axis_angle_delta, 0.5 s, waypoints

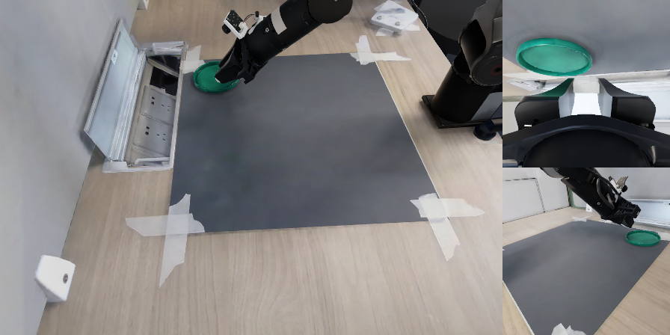R 399 -93 52, 72 -17 -67, 23 97 0, 24. Camera 377 412 430, -2 -60 -80, -100 7 -2

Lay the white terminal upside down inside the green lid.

position: 1.3 -3.7 -1.0; rotation: -0.25 -0.94 -0.23 17.1; gripper: 1.2
